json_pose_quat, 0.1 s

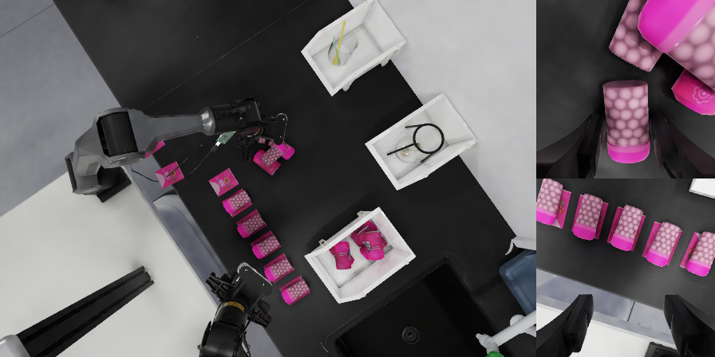R 179 -154 148, 19 10 -98, 32 -95 -3, 60. L 406 155 15, 1 0 -100, -70 -71 -1, 37. Camera 336 -26 935, 4 6 -100, 82 -57 0
{"right": {"position": [0.179, -0.154, 0.148], "rotation": [0.033, -0.981, -0.162, -0.102], "gripper": 0.060}, "left": {"position": [0.406, 0.155, 0.015], "rotation": [0.002, -0.926, 0.378, -0.003], "gripper": 0.037}}

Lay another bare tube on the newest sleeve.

{"left": {"position": [0.405, 0.156, 0.027], "rotation": [0.000, -0.926, 0.378, -0.006], "gripper": 0.024}}
